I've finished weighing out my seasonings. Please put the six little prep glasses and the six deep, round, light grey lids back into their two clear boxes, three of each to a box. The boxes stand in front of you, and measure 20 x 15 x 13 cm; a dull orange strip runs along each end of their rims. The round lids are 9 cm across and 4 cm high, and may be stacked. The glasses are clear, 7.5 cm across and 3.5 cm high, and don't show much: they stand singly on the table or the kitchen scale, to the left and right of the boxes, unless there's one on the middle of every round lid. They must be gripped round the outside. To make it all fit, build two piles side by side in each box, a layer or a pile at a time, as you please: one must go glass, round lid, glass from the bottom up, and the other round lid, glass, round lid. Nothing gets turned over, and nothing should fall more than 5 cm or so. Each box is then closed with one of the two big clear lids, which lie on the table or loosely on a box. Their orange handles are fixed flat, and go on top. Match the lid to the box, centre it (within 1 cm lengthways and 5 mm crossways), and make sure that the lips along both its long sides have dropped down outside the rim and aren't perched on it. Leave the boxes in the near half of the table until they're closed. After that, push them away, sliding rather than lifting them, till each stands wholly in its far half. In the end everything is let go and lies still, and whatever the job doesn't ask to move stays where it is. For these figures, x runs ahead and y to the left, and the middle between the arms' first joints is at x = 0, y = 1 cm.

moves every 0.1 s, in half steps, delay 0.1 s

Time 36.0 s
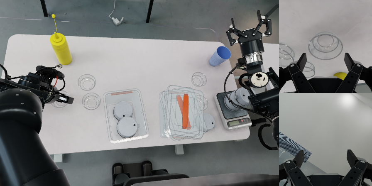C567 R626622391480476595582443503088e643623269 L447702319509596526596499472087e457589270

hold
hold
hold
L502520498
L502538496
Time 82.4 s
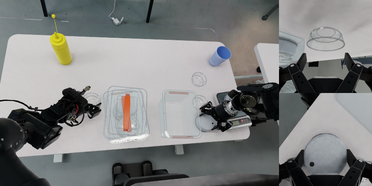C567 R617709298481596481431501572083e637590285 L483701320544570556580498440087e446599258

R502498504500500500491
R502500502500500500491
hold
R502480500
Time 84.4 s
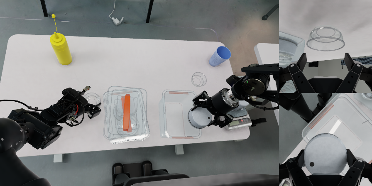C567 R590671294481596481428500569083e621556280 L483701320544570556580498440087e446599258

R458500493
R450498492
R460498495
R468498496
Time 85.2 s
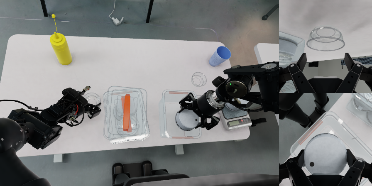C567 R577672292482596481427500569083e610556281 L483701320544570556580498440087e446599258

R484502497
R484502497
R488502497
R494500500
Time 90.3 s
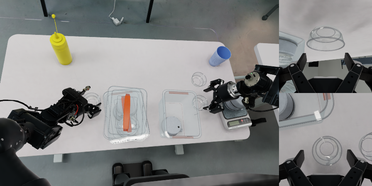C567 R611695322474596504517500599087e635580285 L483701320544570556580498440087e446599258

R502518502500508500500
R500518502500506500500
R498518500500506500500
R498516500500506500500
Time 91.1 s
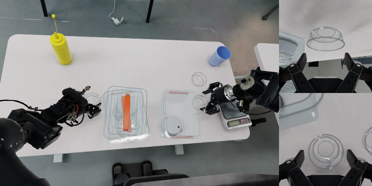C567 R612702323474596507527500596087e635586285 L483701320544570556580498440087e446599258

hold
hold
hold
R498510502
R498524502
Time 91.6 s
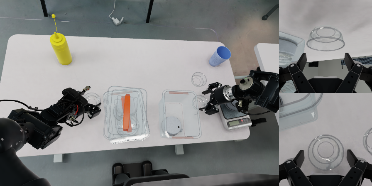C567 R612703323474596507527500596087e635588286 L483701320544570556580498440087e446599258

R498530498
R496530498
R498522498
R498514498
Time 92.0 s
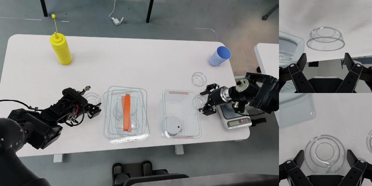C567 R612708323474596507527500596087e634592286 L483701320544570556580498440087e446599258

R498506498498502500486
R498502498498500500486
R498500500500500500490
R500502500500500500494
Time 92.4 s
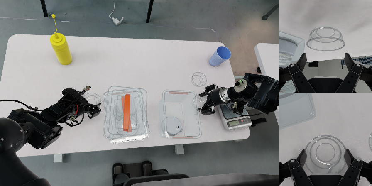C567 R612709323474596507527500596079e634593286 L483701320544570556580498440087e446599258

R500502498500500500494
R500502498500500500494
R500480498500502500504
R500458498500506500500
R502420504500514500500
R500398506500522500500
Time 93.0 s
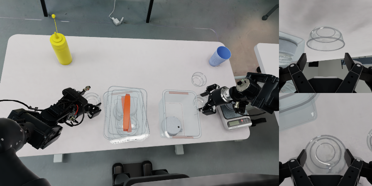C567 R611704322475597507531501595079e635588285 L483701320544570556580498440087e446599258

R489384507502526500500
R480382503504526500500
R450394492504526502500e526424468
R427408485502524502500e512442475
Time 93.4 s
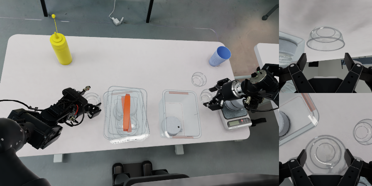C567 R609683322478597512548500588079e639570282 L483701320544570556580498440087e446599258

R417444480500520502500
R423472484502516500500
R427486479500514500500
R451490484500508500500
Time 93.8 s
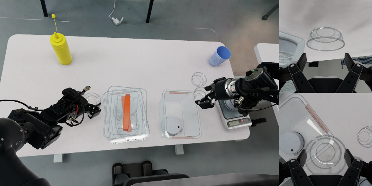C567 R594673318479597516562501579079e638564280 L483701320544570556580498440087e446599258

R455496487500506500500
R451498486500510500500
R447498484500508500500e457494509
R459498489502508500500e463494507
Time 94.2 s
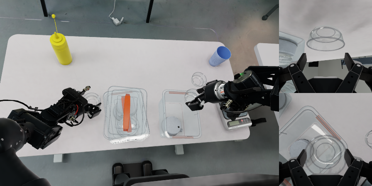C567 R584672315480597517568501574079e632563282 L483701320544570556580498440087e446599258

R468498494
R474500494500504500500
R478500496
R482500499502504500500
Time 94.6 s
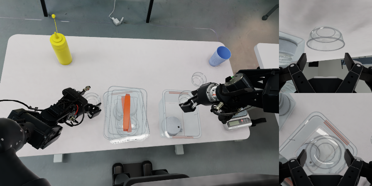C567 R579673313481597518571501571079e627563283 L483701320544570556580498440087e446599258

R484500499
R484502495500502500500e504514504
R484502495e506518506
R484502497500504502500
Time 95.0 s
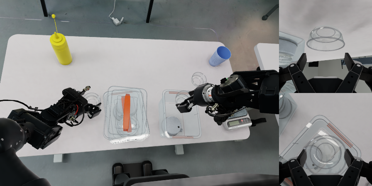C567 R575673313482597519572500570079e625564284 L483701320544570556580498440087e446599258

R492500501
hold
hold
hold
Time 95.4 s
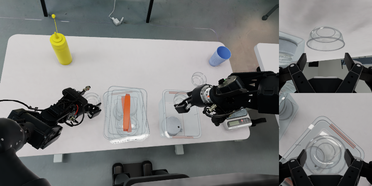C567 R574673312482596519573500569079e625567285 L483701320544570556580498440087e446599258

R500520502
R500540502
R504562496
R502570496e503566514
R502560494e507562511
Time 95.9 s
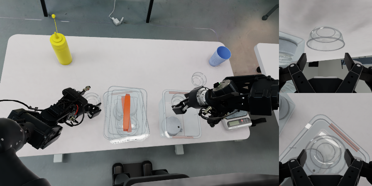C567 R574682313481596520573500569079e624572286 L483701320544570556580498440087e446599258

R500560494
R500568498
R500560496
R500552496
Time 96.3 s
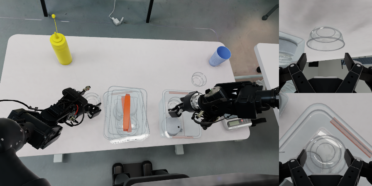C567 R574694313481596520573500568079e623584288 L483701320544570556580498440087e446599258

R498550500e500552498
R500540496e504542498
R500524494
R500508500500500500514
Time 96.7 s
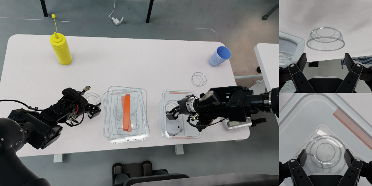C567 R574703312482596519573500568079e623592288 L483701320544570556580498440087e446599258

R500502500500500500510
R500502500500500500508
hold
hold
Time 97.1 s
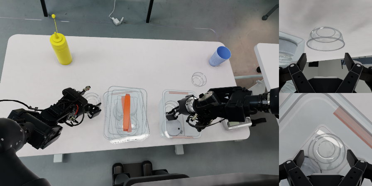C567 R574703312482596519573500568087e623592288 L483701320544570556580498440087e446599258

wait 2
R500480500
R500458500
R500426504
R500406504
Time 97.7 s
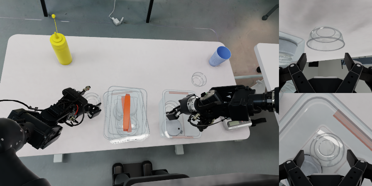C567 R574698312482597519573501568087e624588288 L483701320544570556580498440087e446599258

R510394507502504500500
R520394507504508502500
R543430513504508502500e556452478
R563466515504508502500
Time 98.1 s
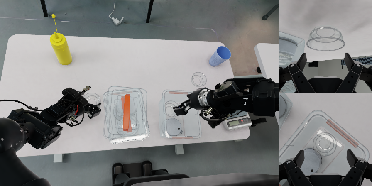C567 R577679313482596520575500566087e631575286 L483701320544570556580498440087e446599258

R573486511502508500500
R546492505
R546496507500506500500
R560498508500506502500
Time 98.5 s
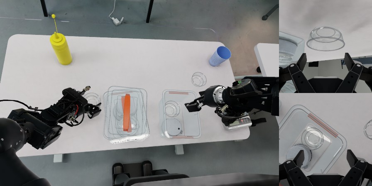C567 R588676315482596523578500562087e641571281 L483701320544570556580498440087e446599258

R577500512502508502500
R548500504
R546500503500506500500
R558500508500506500500e526488480
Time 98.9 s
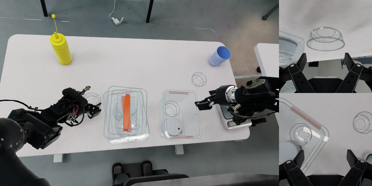C567 R600676317482595524580500559087e648571277 L483701320544570556580498440087e446599258

R577500512500510500500e532488474
R547498512502506500500
R547498512502506500500
R559498512502506502500
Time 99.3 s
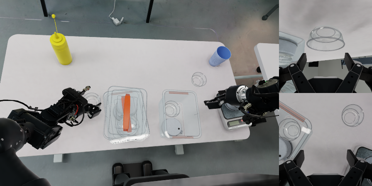C567 R611676319483595525583500556087e653569273 L483701320544570556580498440087e446599258

R579500514502510500500
R550500506500506500500
R548500508500506500500
R559500510502506502500
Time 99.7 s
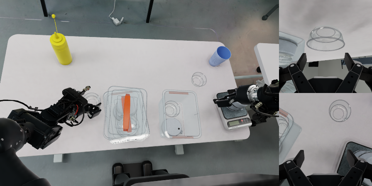C567 R622676321483595527585500553087e658569269 L483701320544570556580498440087e446599258

R579500512502510500500
R550500506500508500500
R548500508500506500500
R559502510502506502500
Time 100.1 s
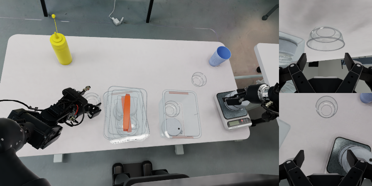C567 R633676323484595528587500549087e661569265 L483701320544570556580498440087e446599258

R579502514502510500500
R550502506500506500500e504498494
R544504507502506500500
R543506509
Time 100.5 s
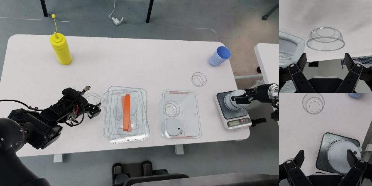C567 R645676325484594530589500546087e663570263 L483701320544570556580498440087e446599258

R550510508500506500500
R542510505
R532508504500504500500
R522512502
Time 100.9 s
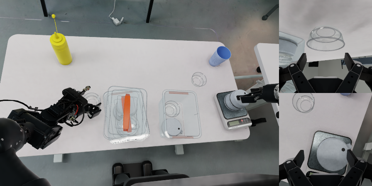C567 R653678326485594531590501543087e664572264 L483701320544570556580498440087e446599258

R512514501
R510514501500502500500
R508512501
R508512501
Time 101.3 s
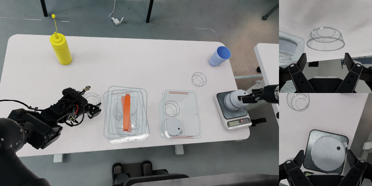C567 R656680327485594531591500542087e663573264 L483701320544570556580498440087e446599258

R506512500
R506510500500502500500
R502506500
hold
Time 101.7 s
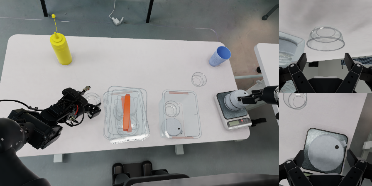C567 R657683327485594531591500541087e663575265 L483701320544570556580498440087e446599258

hold
hold
R500512504
R500524504
R500530500
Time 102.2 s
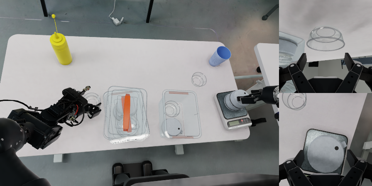C567 R657684327485594531591500541087e663576266 L483701320544570556580498440087e446599258

R500530500
R498524500
R498516498
R500506500500500500486
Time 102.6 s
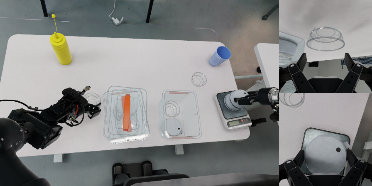C567 R657689327485594531591500541087e662579268 L483701320544570556580498440087e446599258

R500502500500500500486
R500500500502500500491
R500500500500500500492
R500500498500500500492
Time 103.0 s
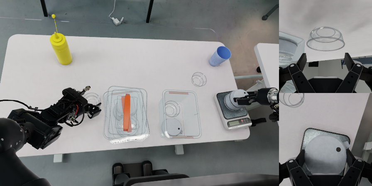C567 R657690328486594532591500541082e662580268 L483701320544570556580498440087e446599258

R500500498500500500492
R498482498
R496464498
R478440500500496500490
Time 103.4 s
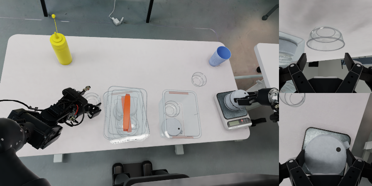C567 R657688327485594531591500541082e662578267 L483701320544570556580498440087e446599258

R458426497500492500490
R440438498502490502490
R434458495504490502490
R434470491502492500490
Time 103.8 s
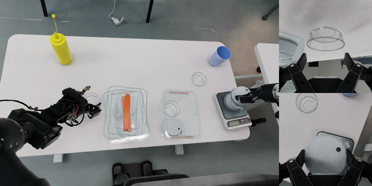C567 R648676326484594530589500546082e663570263 L483701320544570556580498440087e446599258

R432476491500494500490
R428480493500492502490
R426486491502490502490
R426490491502492500490
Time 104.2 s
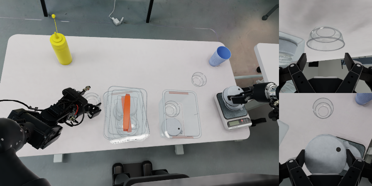C567 R635672323482594530586501550082e662567264 L483701320544570556580498440087e446599258

R425494488500492500490
R427494489500490500490
R429496489500490500490
R425498488500490500490
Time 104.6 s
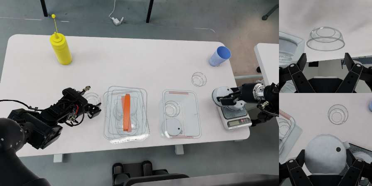C567 R621671321481594529584500555082e658566267 L483701320544570556580498440087e446599258

R425498488500492500490
R427498489500492500490
R425498488500490500490
R427498489502490502490
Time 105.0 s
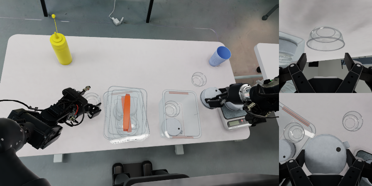C567 R604671319480594527580500559082e651566273 L483701320544570556580498440087e446599258

R427498489502490502490
R427500487500492500490
R427500487500492500490
R433500487500492500490
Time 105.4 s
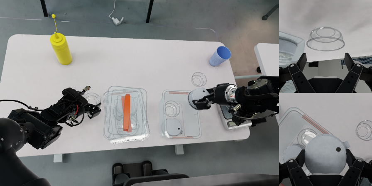C567 R592671317478594527578500563082e645567278 L483701320544570556580498440087e446599258

R445500490500492500490
R454500495500494500490
R464498497
R470498498502496500490
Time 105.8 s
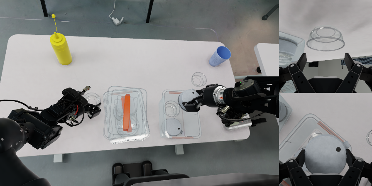C567 R581671315477594525575501566082e638567281 L483701320544570556580498440087e446599258

R476500500
R482500501
R484502501
R484502499
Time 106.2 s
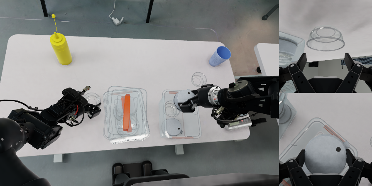C567 R577671314476594526574500568082e634568283 L483701320544570556580498440087e446599258

R484502499500498500490
R484502499
R490502499
R496500502
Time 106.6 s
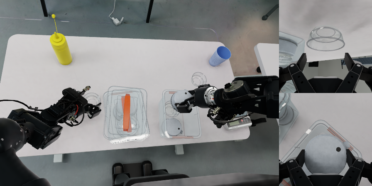C567 R574672313476594525573500568082e632569284 L483701320544570556580498440087e446599258

R498500502
hold
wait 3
R500516500
R502532498
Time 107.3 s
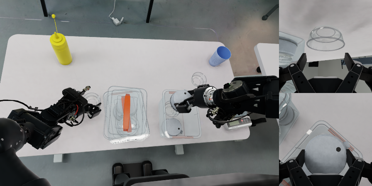C567 R574672314476594525573500568082e632570284 L483701320544570556580498440087e446599258

R504556496
R502570496
R502550494
R502550496
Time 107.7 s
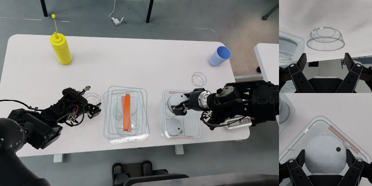C567 R574683313476594526573500568082e630576286 L483701320544570556580498440087e446599258

R500562500
R502550494
R502538496
R500536502
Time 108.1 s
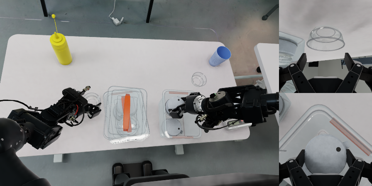C567 R574693314476594526573500568082e627584288 L483701320544570556580498440087e446599258

R502532496
R500520496
R500510500500498500514
R500504500500498500507
